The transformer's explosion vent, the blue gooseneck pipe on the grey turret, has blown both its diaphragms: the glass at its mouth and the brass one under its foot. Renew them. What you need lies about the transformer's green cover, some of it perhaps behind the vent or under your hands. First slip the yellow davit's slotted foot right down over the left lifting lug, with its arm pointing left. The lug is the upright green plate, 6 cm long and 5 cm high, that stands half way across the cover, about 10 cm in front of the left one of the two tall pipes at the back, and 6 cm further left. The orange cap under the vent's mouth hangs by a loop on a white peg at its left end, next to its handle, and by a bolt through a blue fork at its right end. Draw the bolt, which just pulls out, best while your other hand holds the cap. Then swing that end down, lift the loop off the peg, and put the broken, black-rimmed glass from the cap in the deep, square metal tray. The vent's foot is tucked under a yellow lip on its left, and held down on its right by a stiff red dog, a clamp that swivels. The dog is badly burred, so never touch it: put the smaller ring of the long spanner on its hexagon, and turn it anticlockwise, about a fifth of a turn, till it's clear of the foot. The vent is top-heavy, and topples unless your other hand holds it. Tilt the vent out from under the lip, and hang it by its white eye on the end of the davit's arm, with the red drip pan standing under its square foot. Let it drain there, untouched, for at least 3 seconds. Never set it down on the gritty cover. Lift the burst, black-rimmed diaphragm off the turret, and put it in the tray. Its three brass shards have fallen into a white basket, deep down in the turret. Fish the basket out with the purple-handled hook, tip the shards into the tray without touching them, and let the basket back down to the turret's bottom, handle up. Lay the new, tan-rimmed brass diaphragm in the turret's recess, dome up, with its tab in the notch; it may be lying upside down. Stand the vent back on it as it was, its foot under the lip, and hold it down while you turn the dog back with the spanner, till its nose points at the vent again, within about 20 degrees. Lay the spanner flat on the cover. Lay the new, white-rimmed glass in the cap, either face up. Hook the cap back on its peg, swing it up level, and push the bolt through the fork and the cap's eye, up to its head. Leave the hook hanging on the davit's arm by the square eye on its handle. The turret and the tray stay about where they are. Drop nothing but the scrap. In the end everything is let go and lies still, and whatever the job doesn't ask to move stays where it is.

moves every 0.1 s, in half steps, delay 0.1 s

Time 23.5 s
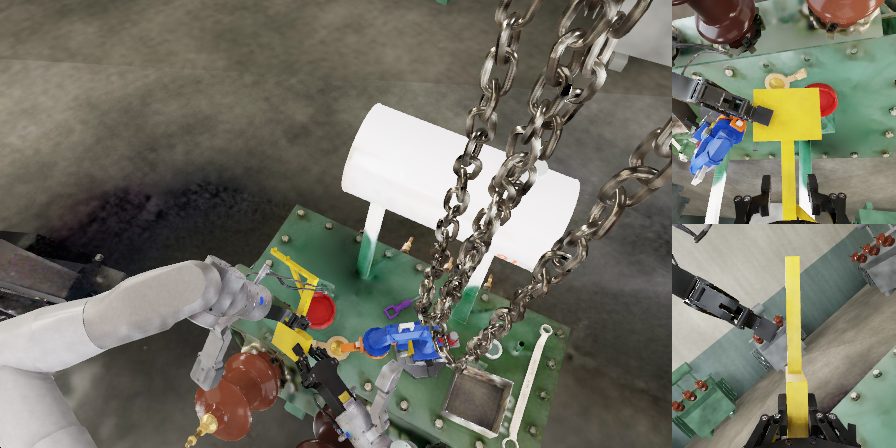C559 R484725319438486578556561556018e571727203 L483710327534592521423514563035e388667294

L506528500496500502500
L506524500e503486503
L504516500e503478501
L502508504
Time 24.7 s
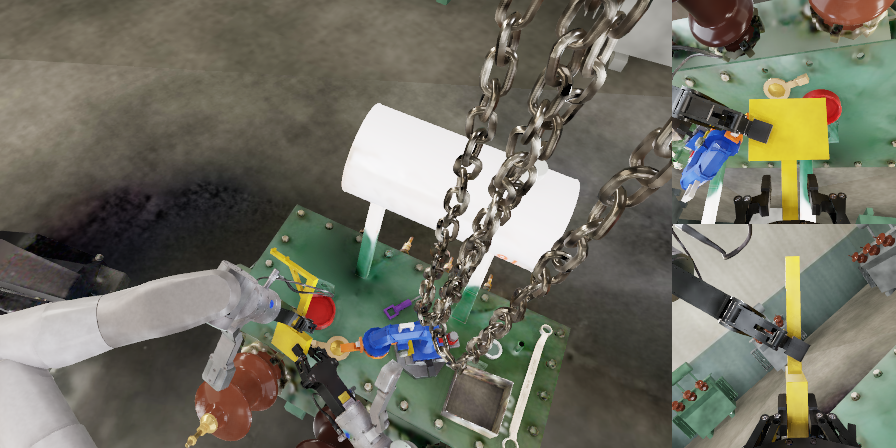C559 R484725319438486577556561556018e571727203 L486718328533592520423514562035e389663295

hold
L500500500500500500464
L500500500500500500464
L500500500500500500477
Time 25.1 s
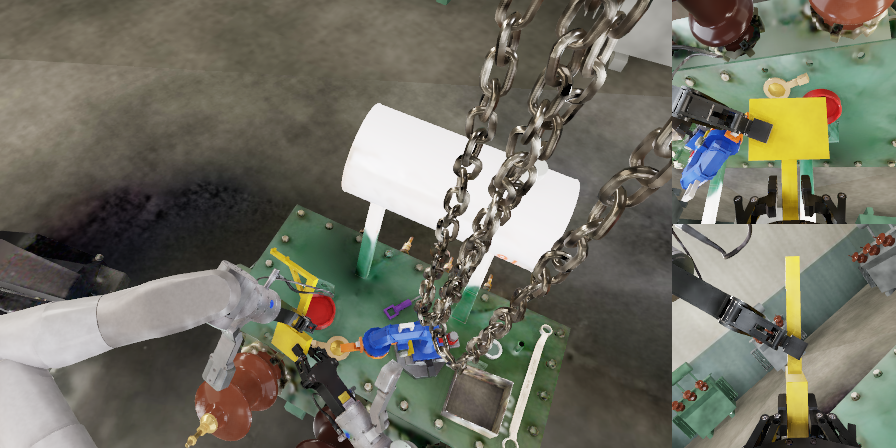C559 R484725319438486577556561556018e571727203 L486718328533592520423514562018e389663295

L500500500500500500486
L500500500500500500486
L500500500500500500486
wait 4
R500500500500500500522
R500500500500500500522
R500500500500500500519
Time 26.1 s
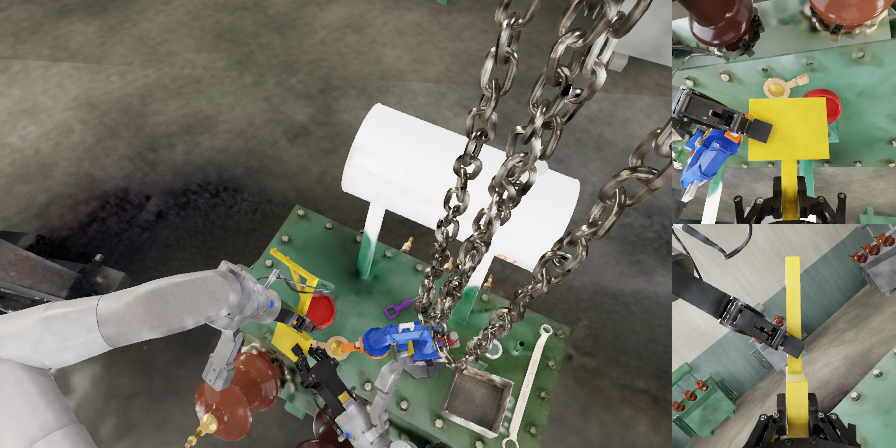C559 R484725319438486577556561556028e571727203 L486718328533592520423514562014e389663295

R500500500500500500505
hold
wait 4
R521504478499500498500
R543508458498502496500
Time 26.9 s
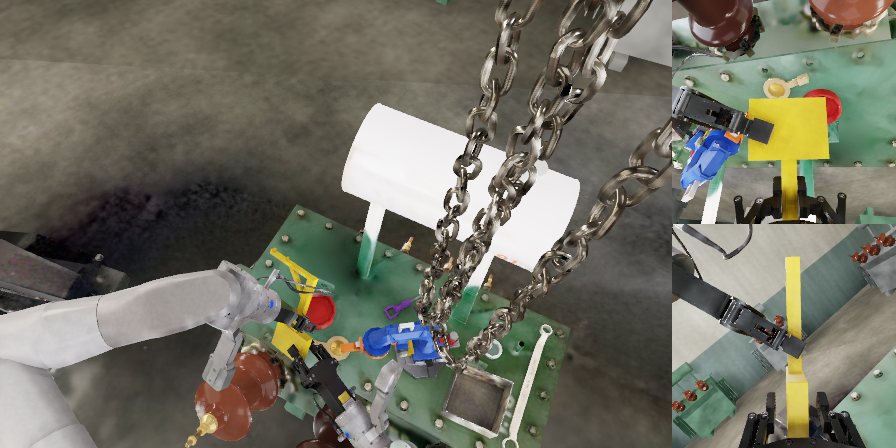C559 R485725318438486577556561556039e571727202 L486718328533592520423514562014e389663295

R554516452498504494500
R561516464494506490500 L507508521509498496490
R571514477491508482500 L511516541517494493490e497502497
R576510484492510480500 L510522539518492492490e494506496
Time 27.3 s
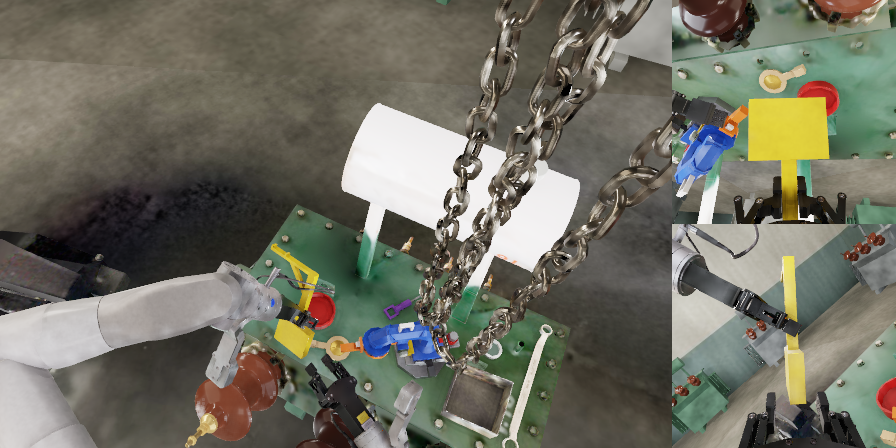C559 R495727310440491579561559553039e579723193 L487718332535590526422512562014e389664295

R576510484492510480500 L509522542518492492490
R576512484490512480500 L510524539518494492490
R576510484490512480500 L508526540518494492490
R573510483490510480500 L508526540518494492490
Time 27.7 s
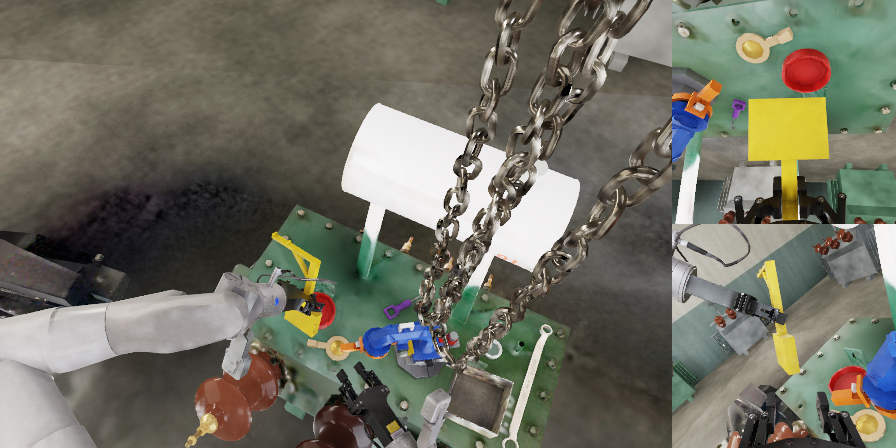C559 R510729307446504584572553544039e588715186 L489721342538582542420508559014e388665295

R574510485489510479500 L508526540518492492490
R574510485491510478500 L509526537517494493490
R573510483492510480500 L512526538517494493490
R576512484490510480500 L509526544518492492490
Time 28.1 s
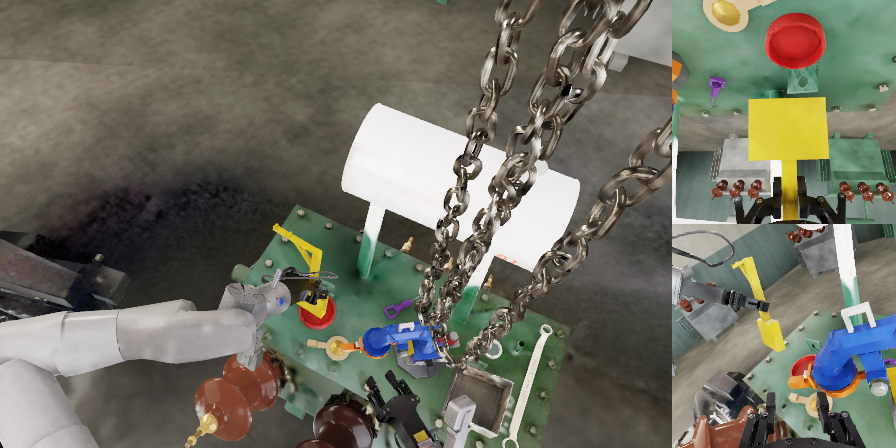C559 R524731304453517587582545535039e595706180 L492725351541572556417504556014e389668295

R575510482490510480500 L510528539518494492490
R576508484491512478500 L508530540518494492490
R574510485491512478500 L509528542518492492490
R567510485491510482500 L509528537515492494490
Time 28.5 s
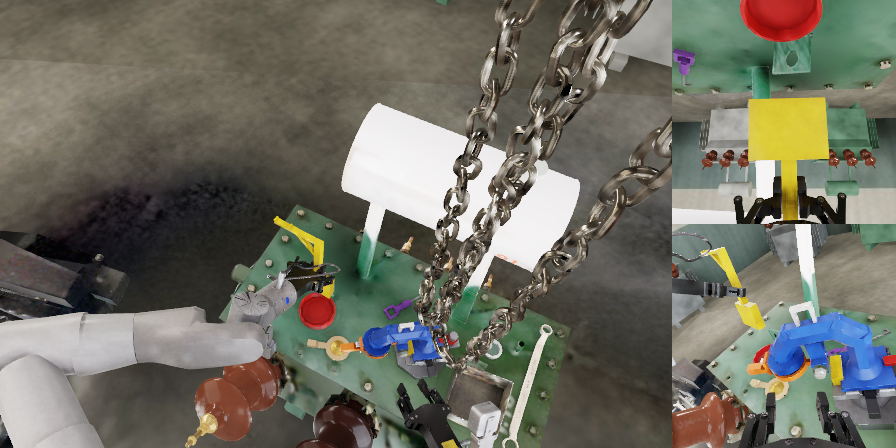C559 R538733301464529589590534526039e600697175 L494728361542560568414502552014e391672297

R545506488493506488500 L507522521507496497490
R537504491495504489500 L501522513504498498490e505522502
R536504492495504489500 L502522510506498498490e504522500
R538506493494506490500 L500524506
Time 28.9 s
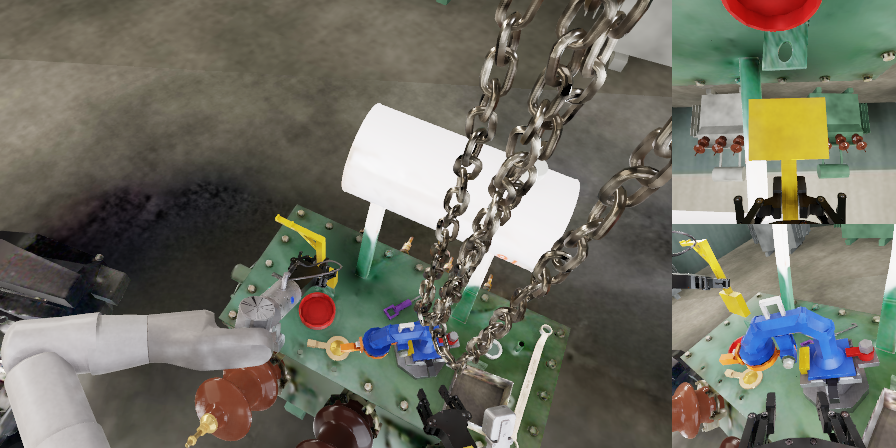C559 R547734299470536589594527521039e602690172 L495731366542553574413501549014e393675298

R530502494497504493500 L502522504502500499490
R524500496498504494500 L500516506
R521500498498504494500 L499516503
R516502498498502494500 L501510502503498501490
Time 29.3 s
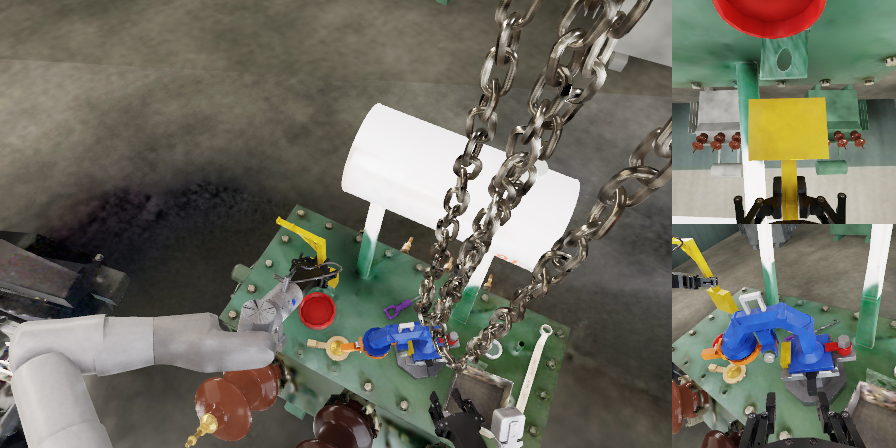C559 R553735298474539588596523517039e603687171 L495735368542552575413501549014e394677299

R514500498 L501510502
R516500498498502496500 L501512502
R516500498498504494500 L500510504502500499490
R514500498 L501508502
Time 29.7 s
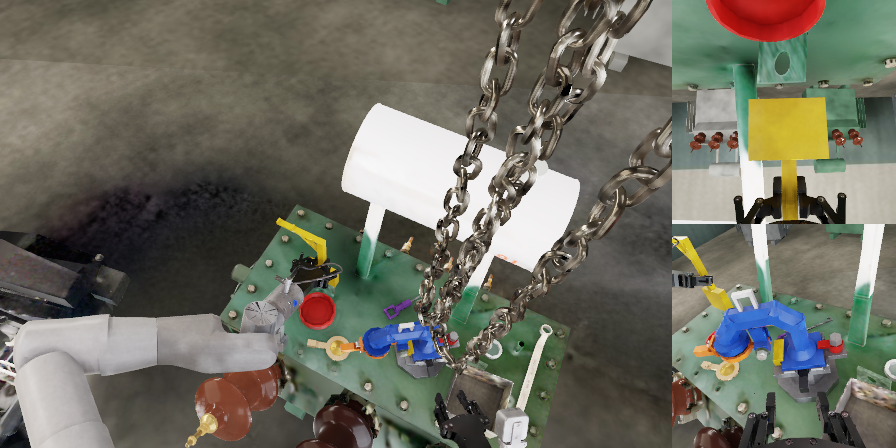C559 R555735297477541588596521516039e604685170 L496736368541550576412500548014e395678299

R508500499 L499508498
R504500500 L500504500
R504500500
hold
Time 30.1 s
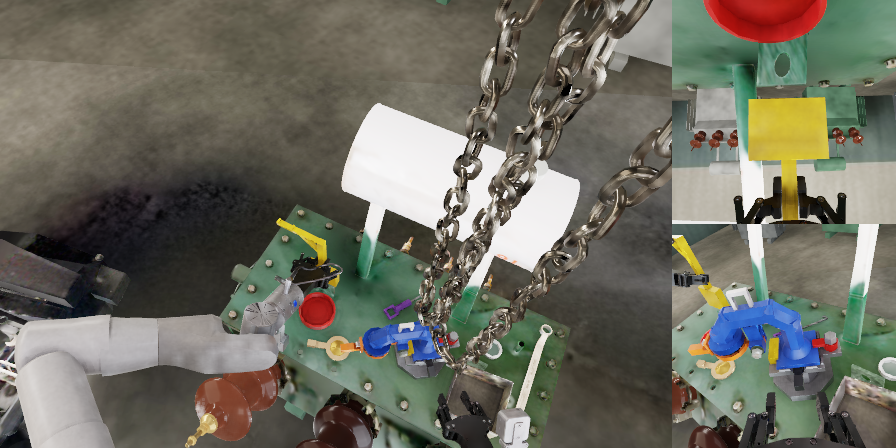C559 R556735297478541588597520515039e604685170 L496737369542550576412500548014e396679299

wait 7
L501508497
L504518494498498501490
L502520495
L499514498
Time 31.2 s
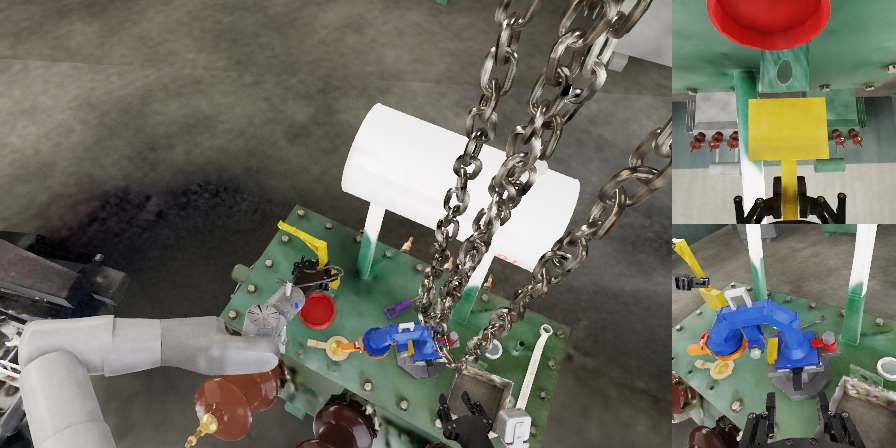C559 R557735297478542588597520515039e604685170 L496739368541551576412500548014e396679300

L498512501500496500490
L500510500
L500510500
L498508501500502500490
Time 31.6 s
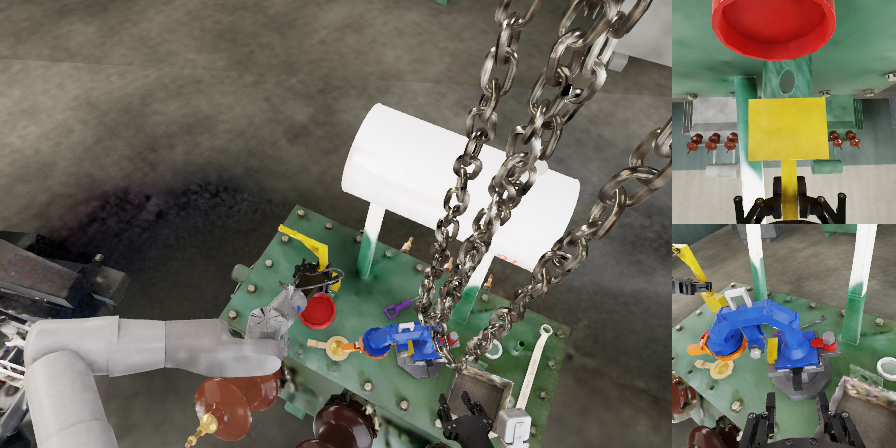C559 R557735297478542588597520515039e604685170 L496741368540551576411500546014e397680300

L499504498
L495502498500504500490
L496502502500498500490
L499504507501492502490
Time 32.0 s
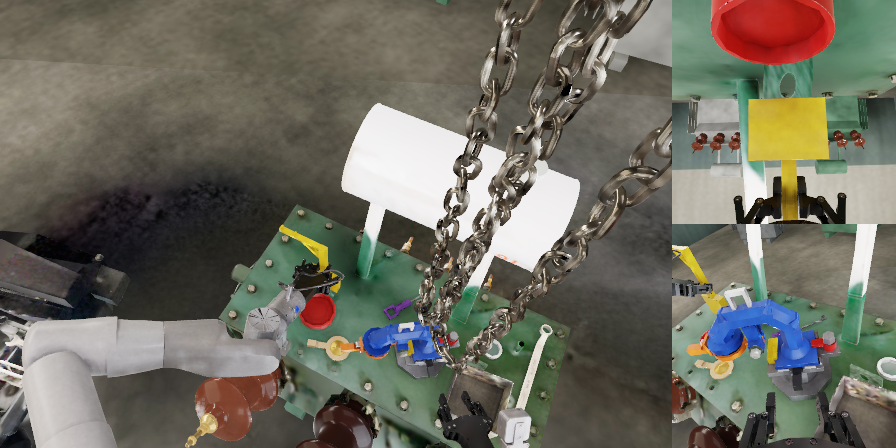C559 R557735297478542588597520515039e604685170 L496742368541551576412500548014e397680300

L503504501500496500490
L501504497500502500490
L499508498
L497512499
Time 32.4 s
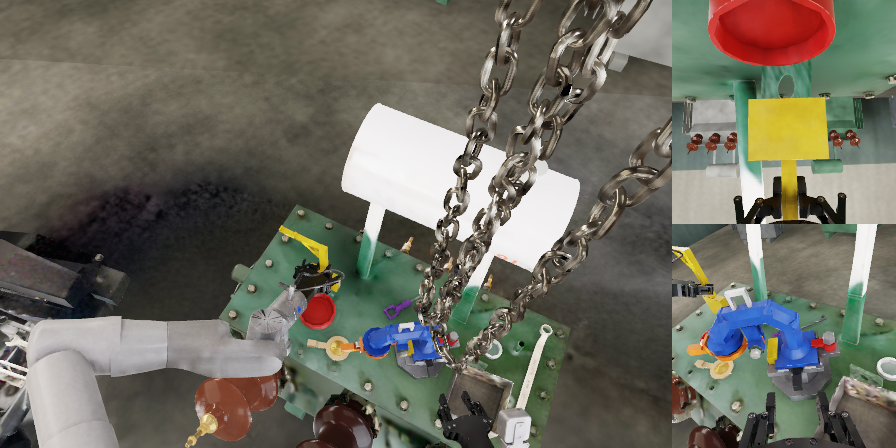C559 R557735297478542588597520515039e604685170 L496743368540550577412499547014e398681300

L497514499
L497510499
L497506499
L497504499
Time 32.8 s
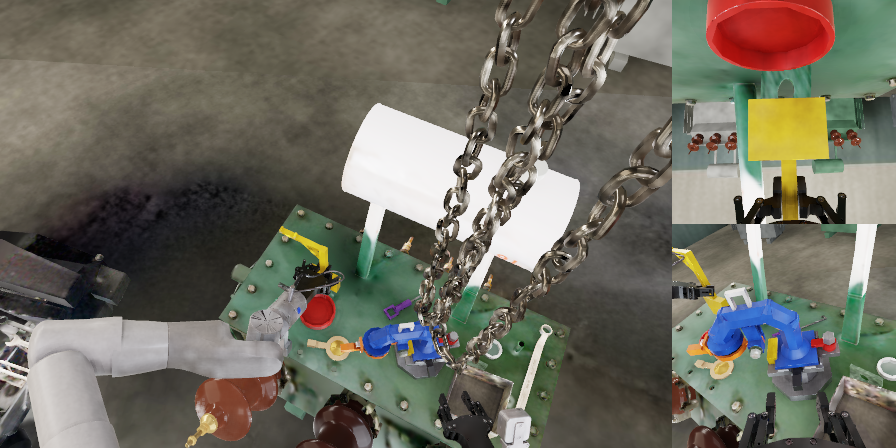C559 R557735297478542588597520515039e604685170 L496744368540550577412499547014e398682300

L499504498
L499504498
L499504498
L497504499
L497504499
L497504499
L497502499
L497502499
L499502498
hold
L497516497
L497528497
L497536497
L498534496
L499522498
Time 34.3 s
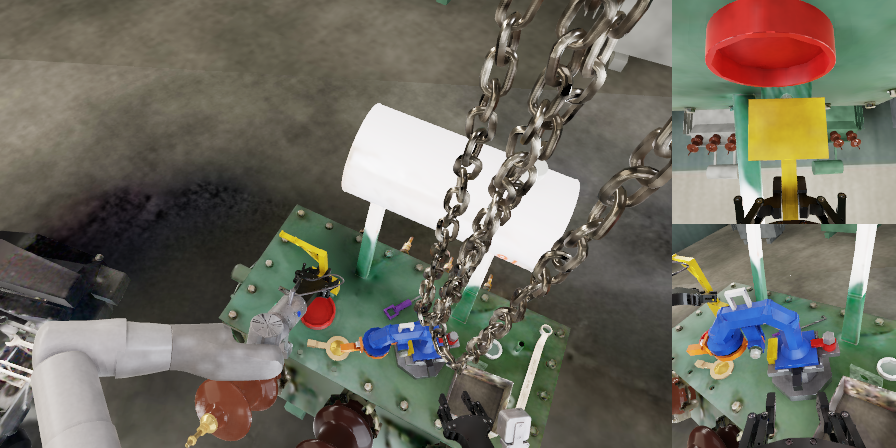C559 R557735297478542588597520515039e604685170 L496749368540550577412499547014e399683301

L499520498
L499520498
L498520496
L498516496
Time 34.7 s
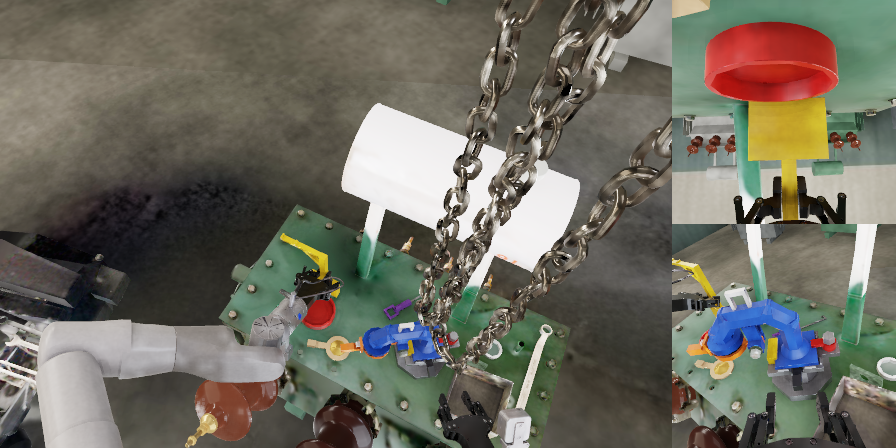C559 R557735297478542588597520515039e604685170 L496752368540550577412499547014e400684301

L499516498
L499518498
L498518496
L498514496
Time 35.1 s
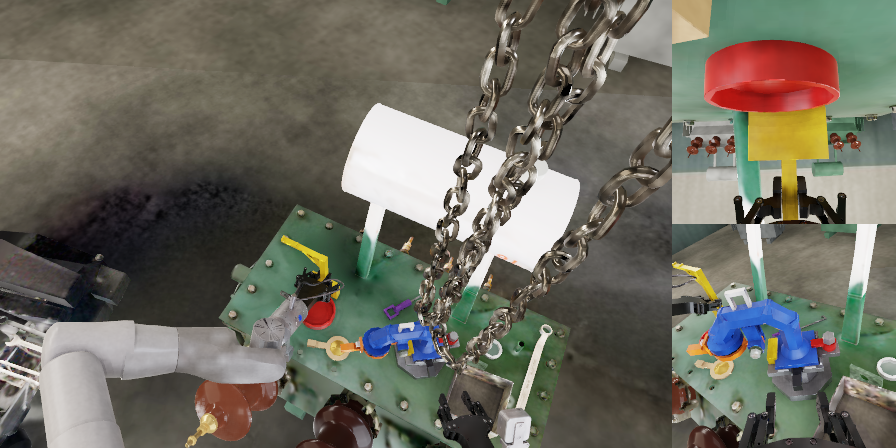C559 R557735297478542588597520515039e604685170 L496754368540550577412499547014e401685301

L497510497
L498506496
L498506496
L498506496
L498506496
L498506496
L498504496
L499504498
L499504498
L499504498
L498504496
L498504496
L499504498
L499504498498500501524
L499504498498500501524
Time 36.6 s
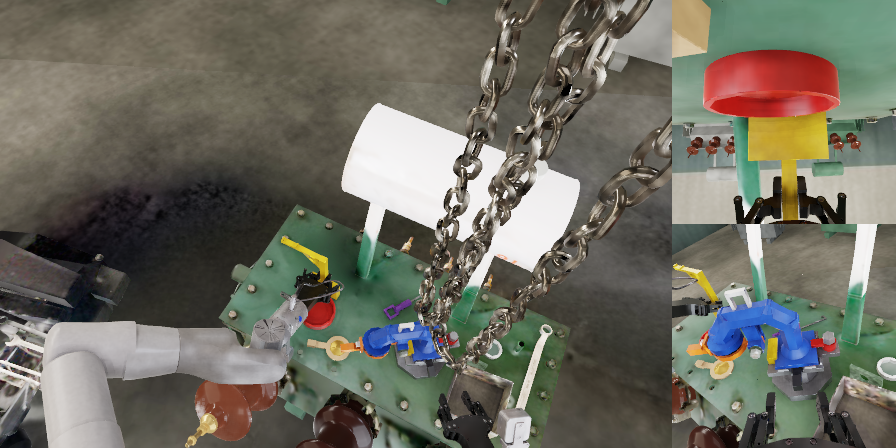C559 R557735297478542588597520515039e604685170 L496756368540550576412499547016e401686301

L500498500500500500520
L502492504501500497505
L503492503
L502492504
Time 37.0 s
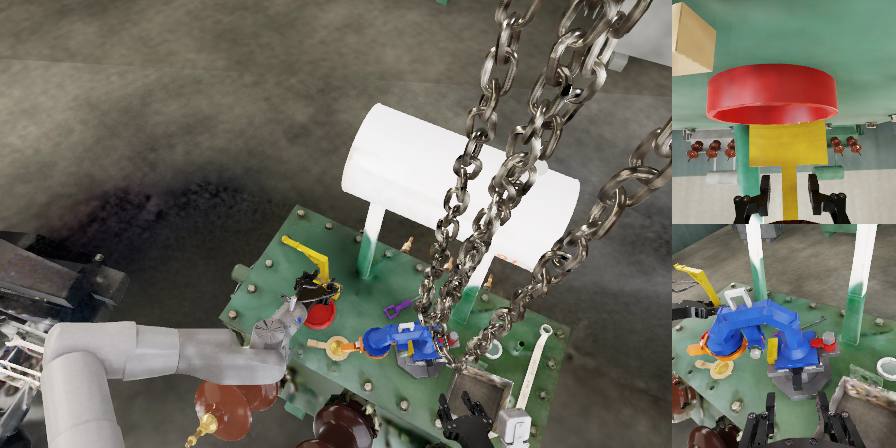C559 R557735297478542588597520515039e604685170 L496757367540552576412499547037e400686301

L502492504
L502492504
L502490506
L485472478499502498500
L467454451496504500500
L456458462487508499500
L454468484478512500500
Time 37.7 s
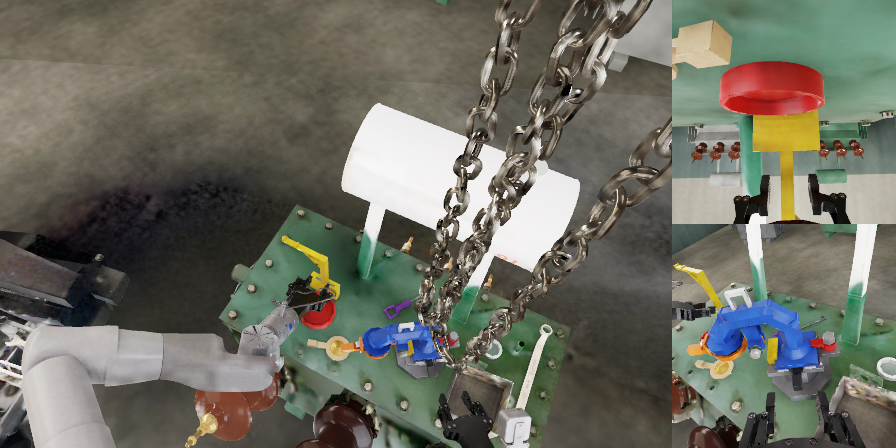C559 R557735297478542588597520515039e604685170 L491753360542555572413502549037e394682297

L451468503477512501500
L453466507477514501500
L453466507478514500500
L450466510478510500500
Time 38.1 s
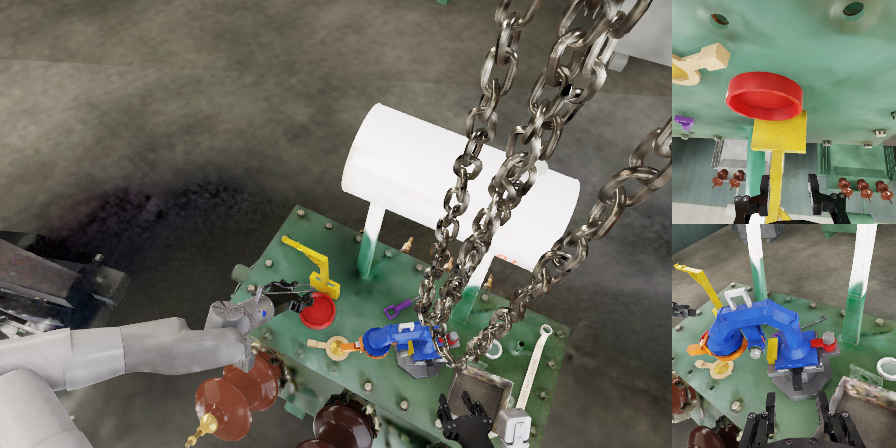C559 R557735297478542588597520515039e604685170 L482750357548569554419511558037e384675291

L470476510467474477500
L489480515456436457500
L498492510453428455500
L499496507453428455500
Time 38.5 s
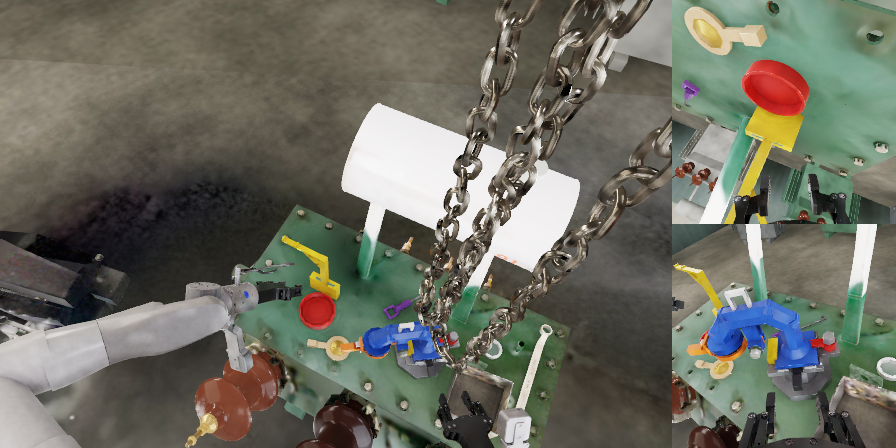C559 R557735297478542588597520515039e604685170 L477747357551573546414542528037e380673287

L497496508453426455500
L498496505453428455500
L499496503453428455500
L500494504453428455500e498518494
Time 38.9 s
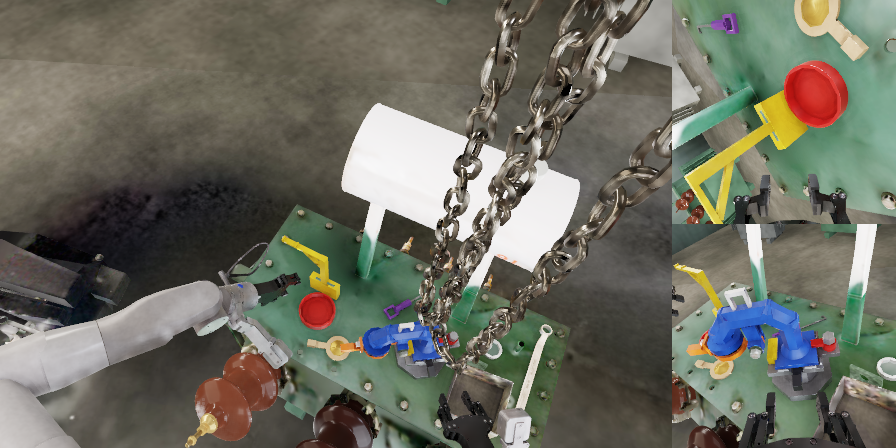C559 R557735297478542588597520515039e604685170 L477747358550573547437568462037e380674287

L502494504453428455500e498520494
L502496504452428453500
L501498502452428453500
L500496504453428455500
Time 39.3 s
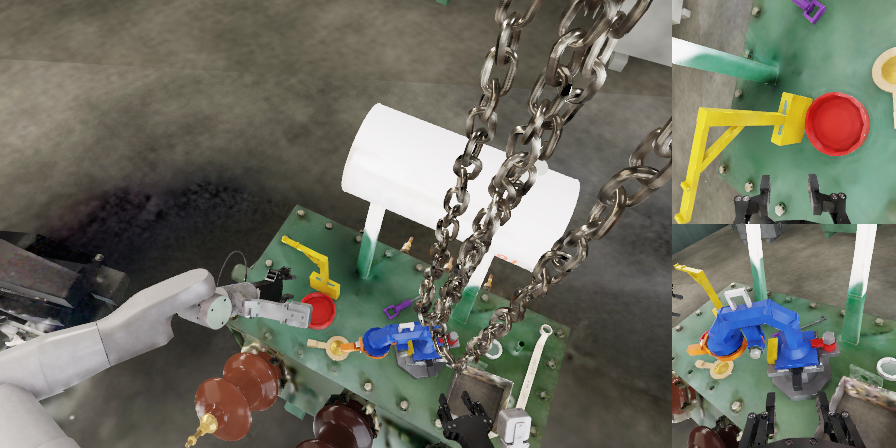C559 R557735297478542588597520515039e604685170 L477747357550573547495557418037e380677286

L500496504453428455500
L500496506453428455500
L508526508465460473500
L515552511481492491500
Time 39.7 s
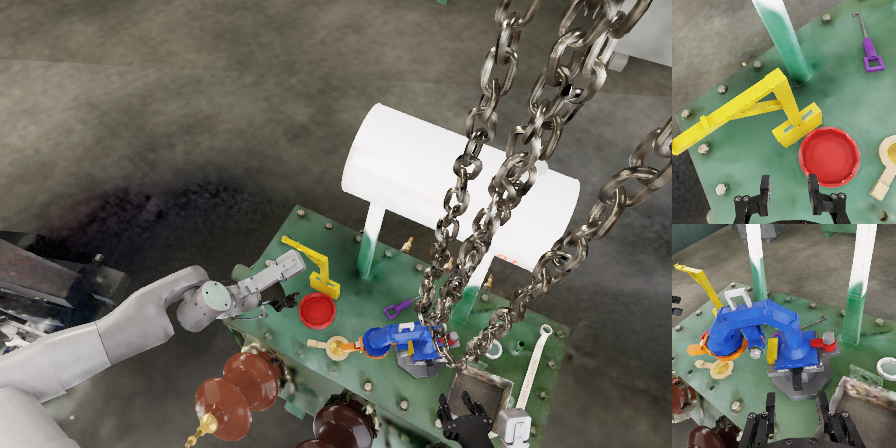C559 R557735297478542588597520515039e604685170 L477748358550573546551518416037e380680285

L516556508487500495500
L509534505492500497500
L509526505493500499500
L509526507493500499500e516524506
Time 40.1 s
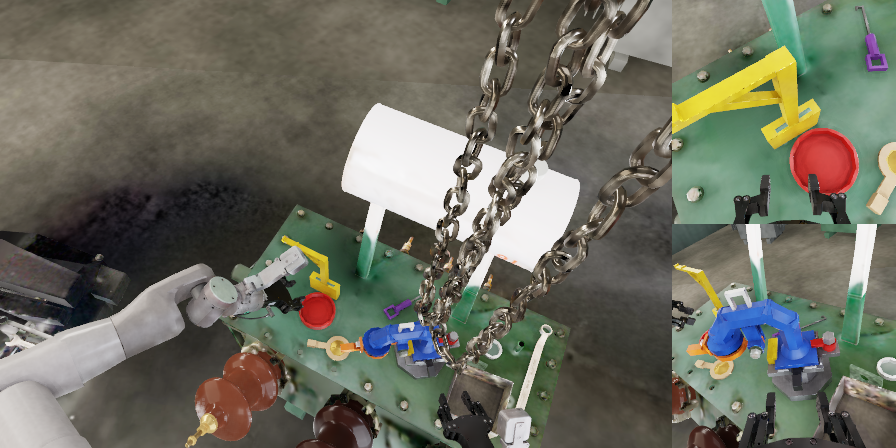C559 R557735297478542588597520515039e604685170 L480757358552575540553508416037e384684288

L509526505495500498500e513524505
L509520505495500498500
L507516506495500498500
L505512507
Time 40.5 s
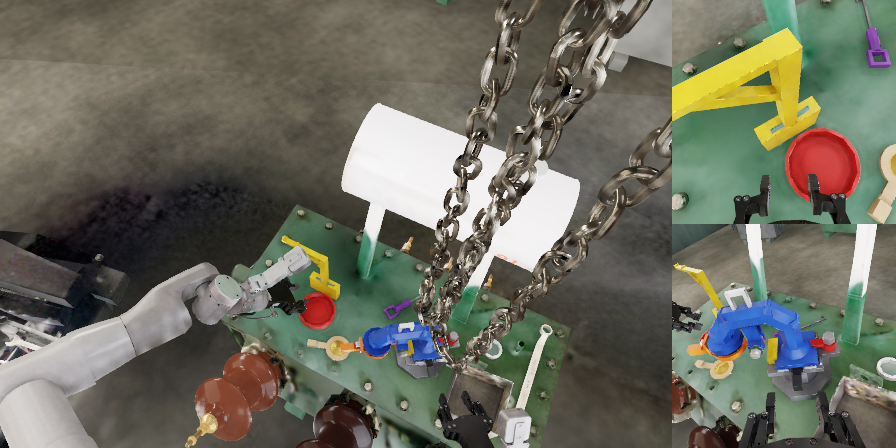C559 R557735297478542588597520515039e604685170 L482762359553576537553504415037e386688289

L504510505
L505510502497500499500
L503510503
L504508505497500499500
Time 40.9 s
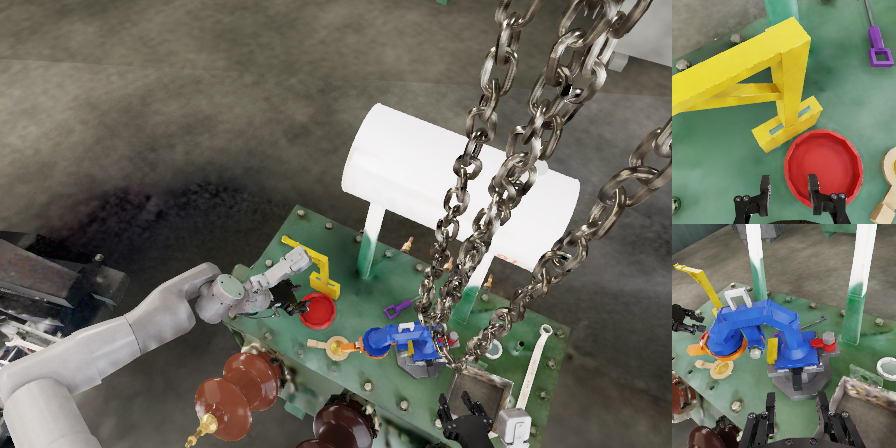C559 R557735297478542588597520515039e604685170 L482765359554577535553502415037e388689290

L503506503
L502500504
L502498504
L502498504
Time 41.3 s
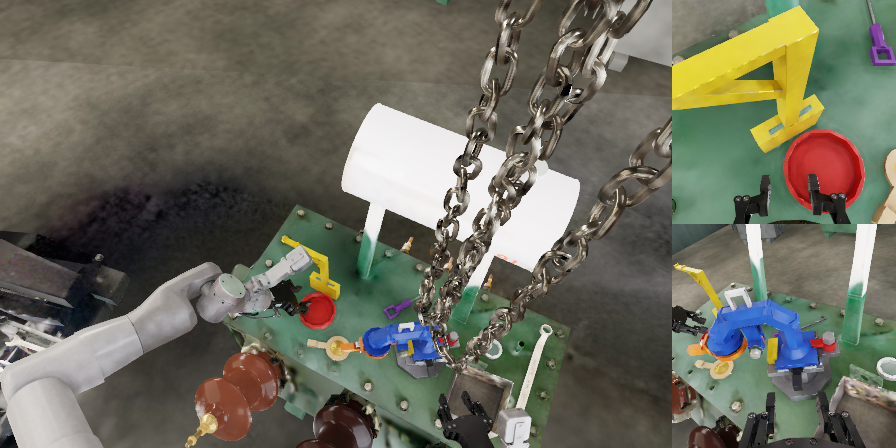C559 R557735297478542588597520515039e604685170 L483766359554577534553500415037e389690291

L502496504
L501496502
L501496502
L502496504
L502496504
L502496504
L501496502
L501496502
L502496504
L500496504
L500496504
L506506510
L511514515502496499500
L512516514
L508512510
L505510507
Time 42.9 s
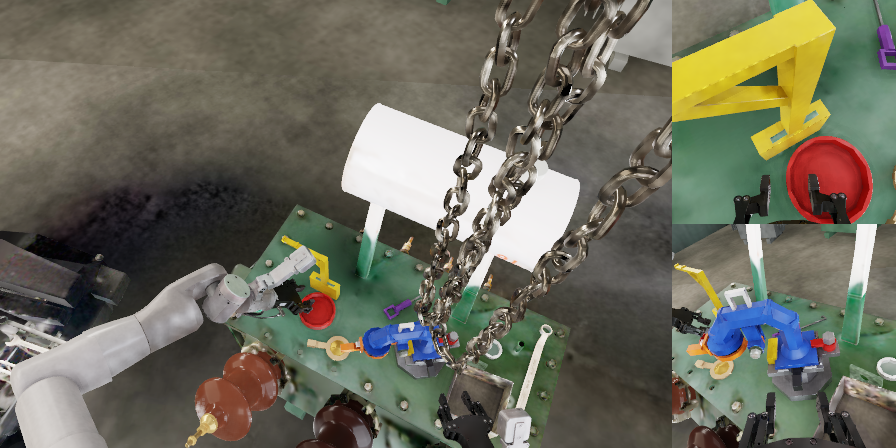C559 R557735297478542588597520515039e604685170 L485769361554577536555501416037e391692292

L507508506
L506508504
L505508507
L505510507
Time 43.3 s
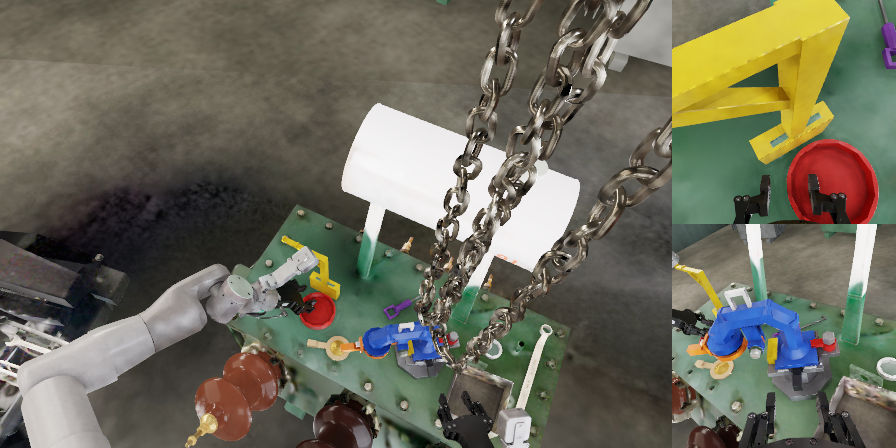C559 R557735297478542588597520515039e604685170 L486771362554577536555501416037e392693292

L504508505
L503504503
hold
hold
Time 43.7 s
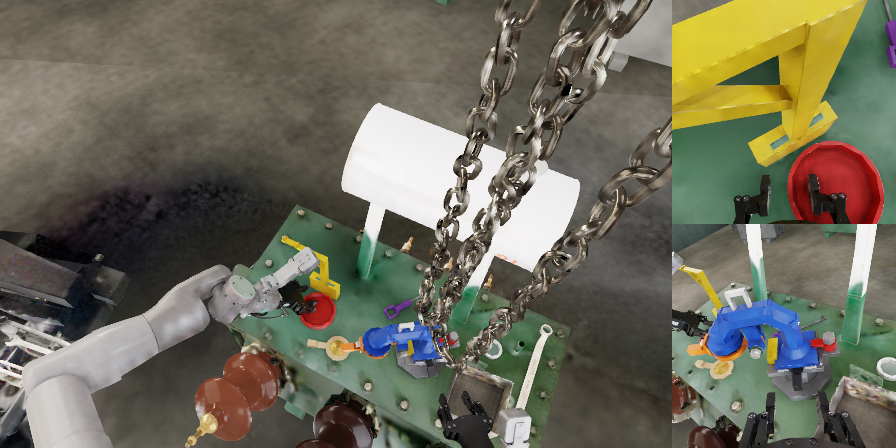C559 R557735297478542588597520515039e604685170 L486773362554577536555501416037e393694293

hold
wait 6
L501498502500498500463
L500498500500498500463
L500498500500500500475
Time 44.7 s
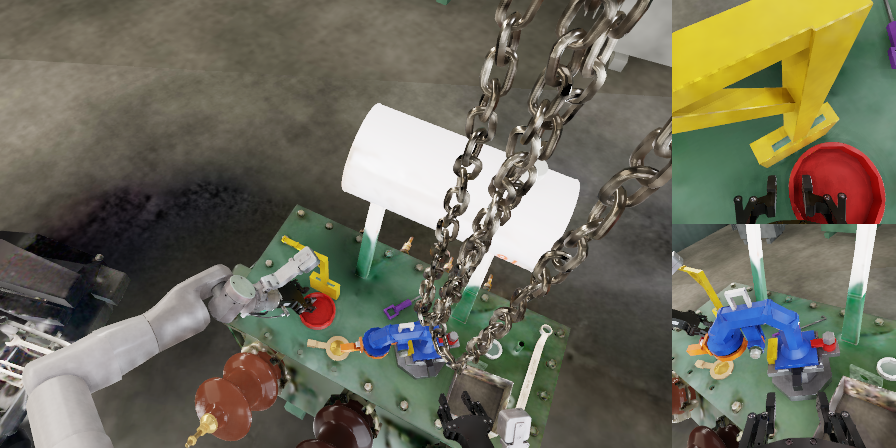C559 R557735297478542588597520515039e604685170 L486773363553576536555501417015e393694293

L499500498500500500494
hold
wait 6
L484464504
L470426510500498500496
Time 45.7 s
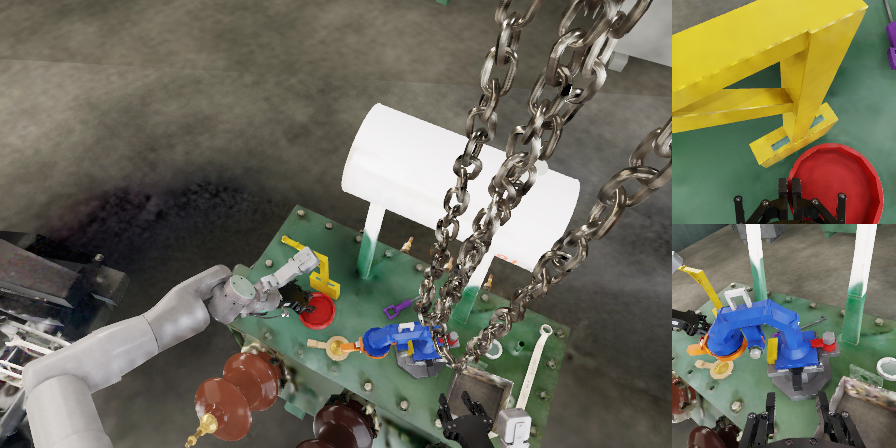C559 R557735297478542588597520515039e604685170 L486772362553577536555500417004e392693292

L453424522502496499496
L445446523502496499496
L437462522500494500496
L440464527499490498496
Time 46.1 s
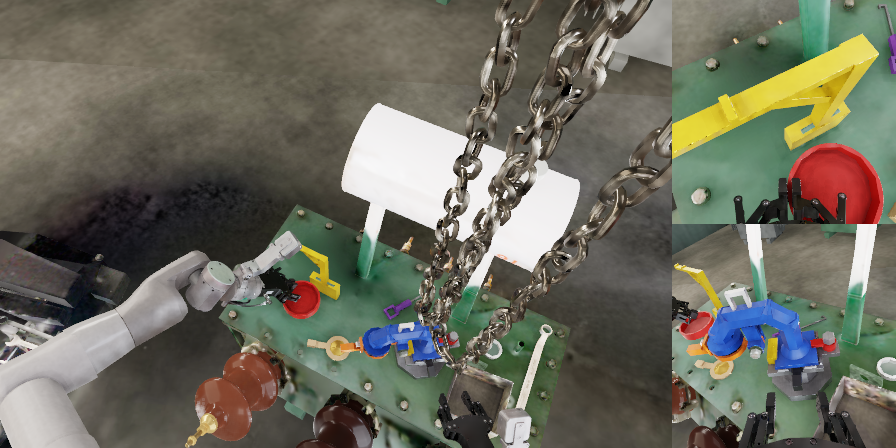C559 R557735297478542588597520515039e604685170 L476760366552577537558500418004e386687290

L439466532498486496496
L444470532498486496496
L460486538497478493496
L475500545493470488496
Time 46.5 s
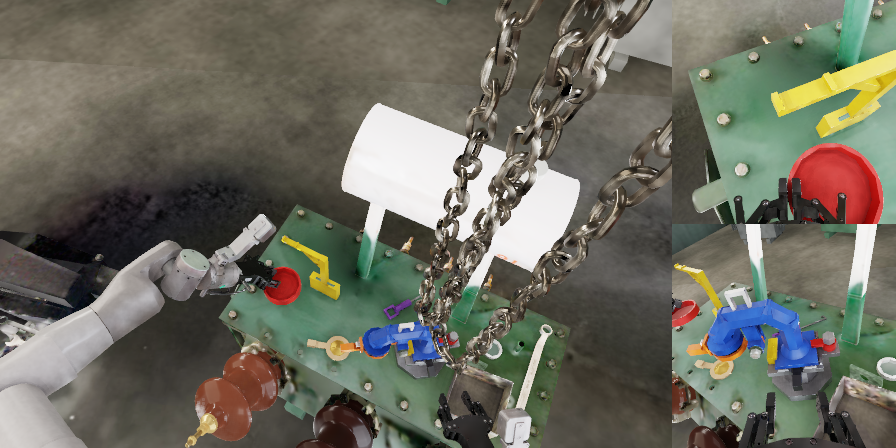C559 R557735297478542588597520515039e604685170 L465754372551576541566497425004e382683287

L492518544492468486496
L506526545492468486496
L520534548495474493496
L525536555498476501496e555554527
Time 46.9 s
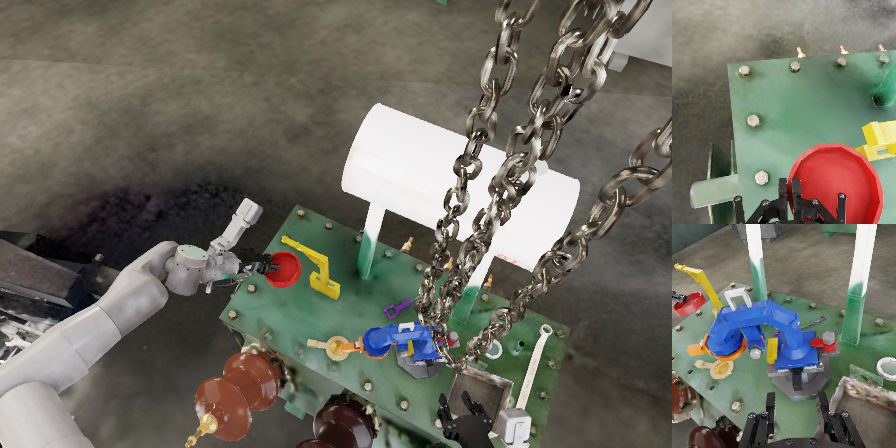C559 R557735297478542588597520515039e604685170 L463758381547573549580487442004e386687289

L529528549499480503496e554548525
L531530543501488508496
L529528540504496514496
L532520535503498512496
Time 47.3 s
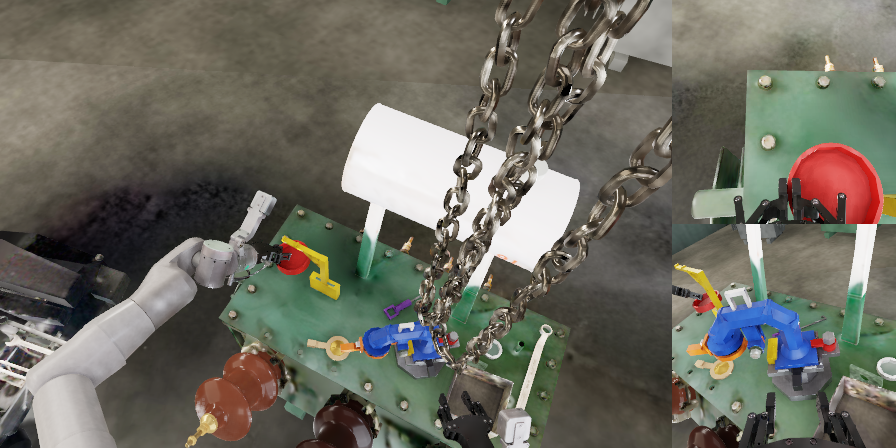C559 R557735297478542588597520515039e604685170 L468764391537575555587492452004e396695294

L523516529504498509496
L518512523504498509496
L510516513502498506496
L507516506
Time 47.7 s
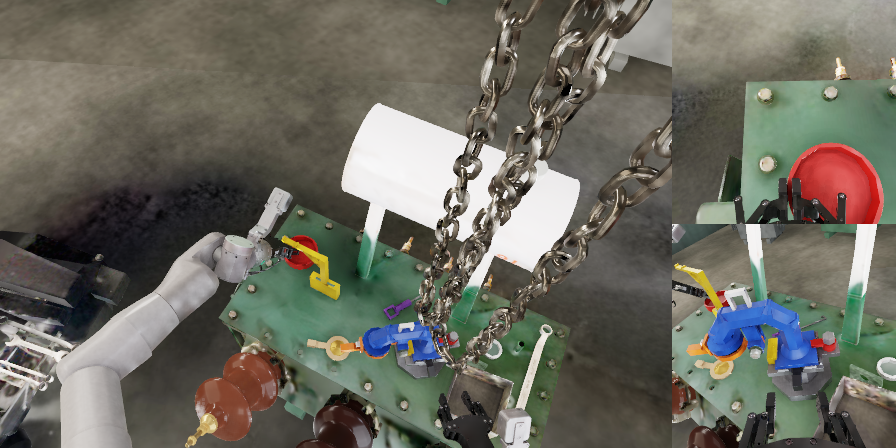C559 R557735297478542588597520515039e604685170 L472768396531576557588499453004e404698298

L501518502
L503518501
L504516500
L502514499
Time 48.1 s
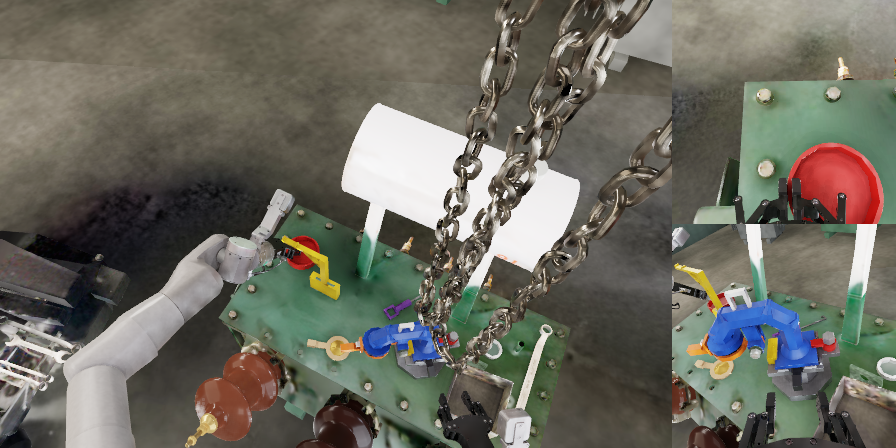C559 R557735297478542588597520515039e604685170 L472770397530576557589500454004e406699298

L502514499499500503496
L502514499
L504508498
hold
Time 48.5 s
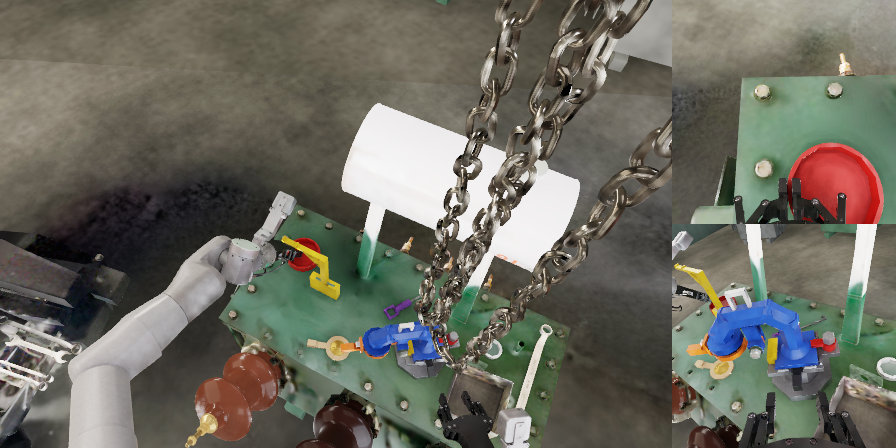C559 R557735297478542588597520515039e604685170 L473773397530577557589500454004e408700299

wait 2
R488508512485494506494 L501500502500502500532
R472518522472488511494 L501500502500500500532
R470506536473488513500 L500476500500500500525
R468506537471488514500 L503450497500502500507
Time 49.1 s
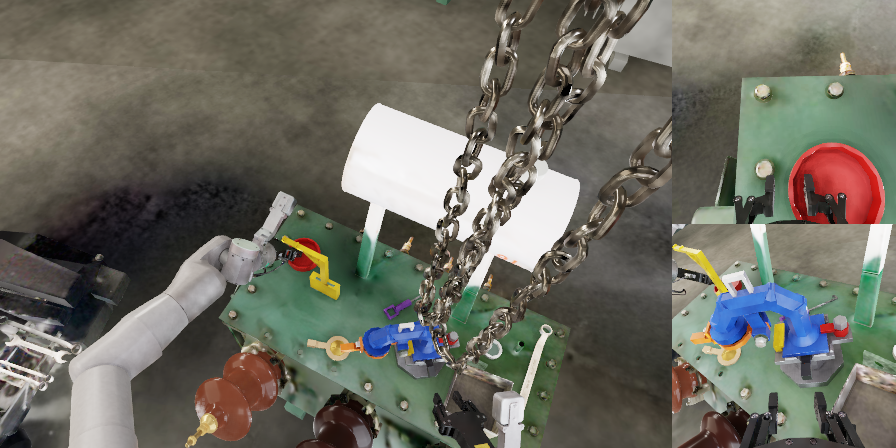C559 R553739298471553580595528516034e604688174 L473772397530577557589500453031e407699299

R473504535477488512500 L511444474505510496500
R479500533480490510500 L521456450507516491500
R478504526480492508500 L518474439505518491500
R478506526482492508500 L519478436505518491500
